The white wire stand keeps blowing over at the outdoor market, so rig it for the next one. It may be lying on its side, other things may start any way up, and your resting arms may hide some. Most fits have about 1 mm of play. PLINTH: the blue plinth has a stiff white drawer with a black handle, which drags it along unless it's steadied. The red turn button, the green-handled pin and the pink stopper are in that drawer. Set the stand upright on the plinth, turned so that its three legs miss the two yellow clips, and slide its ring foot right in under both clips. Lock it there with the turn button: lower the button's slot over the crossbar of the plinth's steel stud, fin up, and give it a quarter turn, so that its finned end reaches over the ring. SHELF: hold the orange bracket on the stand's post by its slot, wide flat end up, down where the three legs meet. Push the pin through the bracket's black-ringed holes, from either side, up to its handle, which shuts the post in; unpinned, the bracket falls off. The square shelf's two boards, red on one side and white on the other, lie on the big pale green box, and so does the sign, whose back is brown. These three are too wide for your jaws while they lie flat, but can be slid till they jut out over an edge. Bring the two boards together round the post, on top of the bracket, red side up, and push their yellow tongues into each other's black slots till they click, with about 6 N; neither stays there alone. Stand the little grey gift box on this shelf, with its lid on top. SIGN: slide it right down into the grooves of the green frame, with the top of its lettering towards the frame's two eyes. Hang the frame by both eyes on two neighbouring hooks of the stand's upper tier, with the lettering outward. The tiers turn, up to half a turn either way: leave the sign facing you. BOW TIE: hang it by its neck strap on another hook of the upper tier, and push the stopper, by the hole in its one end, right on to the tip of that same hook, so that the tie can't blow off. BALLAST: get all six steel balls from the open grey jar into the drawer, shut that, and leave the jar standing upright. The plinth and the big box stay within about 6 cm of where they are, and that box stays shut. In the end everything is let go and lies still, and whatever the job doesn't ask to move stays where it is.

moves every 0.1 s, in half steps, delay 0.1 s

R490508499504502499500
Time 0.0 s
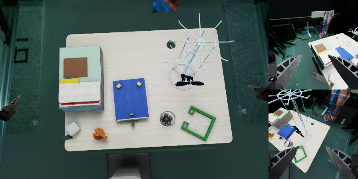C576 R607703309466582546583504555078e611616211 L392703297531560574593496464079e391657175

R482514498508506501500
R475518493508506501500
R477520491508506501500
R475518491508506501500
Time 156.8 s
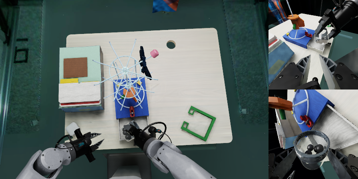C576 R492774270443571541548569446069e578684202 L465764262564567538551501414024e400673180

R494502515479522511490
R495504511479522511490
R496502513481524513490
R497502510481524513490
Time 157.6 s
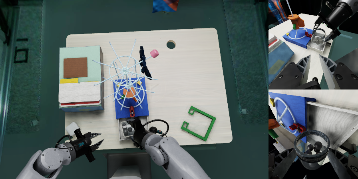C576 R491776273444573538517556419069e572687199 L465764262564567538551501414024e400673180

R497502508485518512490
R499500508488516514490
R499498506490514515490
R499496506492514517490
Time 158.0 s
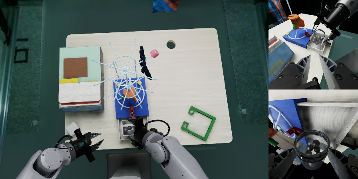C576 R491776274441571538500547412069e569688197 L465764262564567538551501414024e400673180

R499494506494514519490
R503494504497510521490
R503494504499508522490
R506496503503506520490
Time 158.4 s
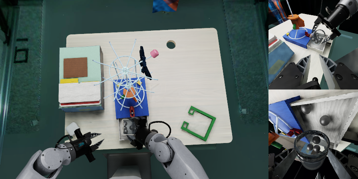C576 R491775275433563540487543411069e569688196 L465764262564567538551501414024e400673180

R506496503505504520490
R508496501505502520490e509500509
R510496503504502518490e508500513
R508500503503502510490
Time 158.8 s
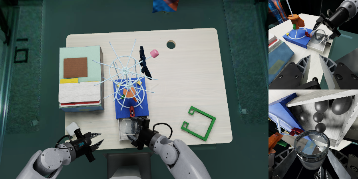C576 R492773275426552543479544412069e569688196 L465764262564567538551501414024e400673180

R504504503
hold
hold
hold
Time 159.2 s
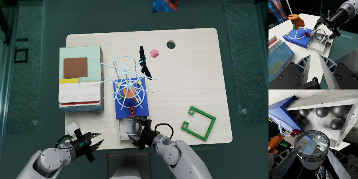C576 R493774275425550544478544413069e569688197 L465764262564567538551501414024e400673180

hold
hold
hold
hold
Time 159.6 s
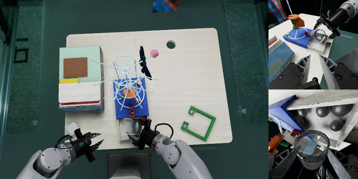C576 R493774275425549544477544413069e569688197 L465764262564567538551501414024e400673180

hold
hold
hold
hold
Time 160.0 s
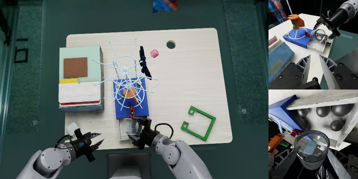C576 R493774275425549545477544413069e569688197 L465764262564567538551501414024e400673180

hold
hold
hold
hold
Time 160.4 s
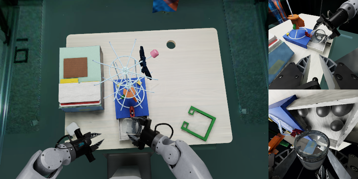C576 R493774275425549545477544413069e569688197 L465764262564567538551501414024e400673180

hold
hold
R500492500 L510504499496502503484
R500484500 L522510495495502505484
R504482497 L532508496495502505493
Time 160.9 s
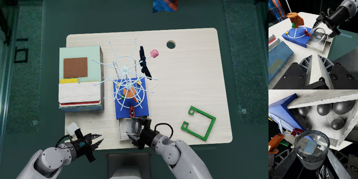C576 R492772276425549545477544413069e570688197 L465765261563569537550500414011e400673180

R506482497 L531508494495502505500
R506484499 L532506496497504504500
R504482499502498498490 L532506496497504504500
R504482499 L532506496497502504500
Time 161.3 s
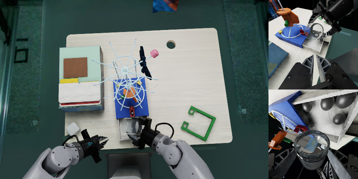C576 R493769276425549545477544413069e572686195 L471767260560573532549499413007e403676181

R504484497 L530506496497502504500
R516490500503500496490 L530508496497502504500
R527496503507500493490 L528510498497502504500
R531500504507500493490 L526508499497502504500
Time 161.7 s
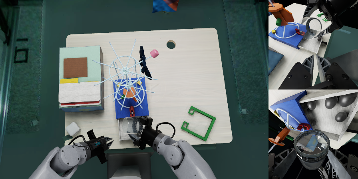C576 R495766276426550546479548415069e574684194 L477769258557577529547498412007e405679183

R529502502507498495490 L518508500
R529504502509498495490 L514506498500502502500
R533510502509500493490 L510506499
R533510502507500493490 L512506498498502502500
